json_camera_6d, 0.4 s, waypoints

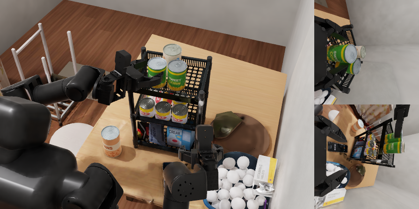R 142 148 1270, -4 -21 98, 100 -5 3, 94. L -4 -137 1364, 71 -38 59, 69 53 -50, 86. Camera 1337, 0 -68 -73
{"right": {"position": [0.142, 0.148, 1.270], "rotation": [-0.044, -0.977, -0.207, 0.998, -0.051, 0.027], "gripper": 0.094}, "left": {"position": [-0.004, -0.137, 1.364], "rotation": [0.127, -0.761, -0.636, 0.689, 0.529, -0.496], "gripper": 0.086}}

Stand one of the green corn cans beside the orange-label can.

{"right": {"position": [0.142, 0.148, 1.270], "rotation": [-0.044, -0.977, -0.207, 0.998, -0.051, 0.027], "gripper": 0.094}, "left": {"position": [0.006, -0.143, 1.371], "rotation": [0.128, -0.763, -0.634, 0.689, 0.528, -0.496], "gripper": 0.055}}
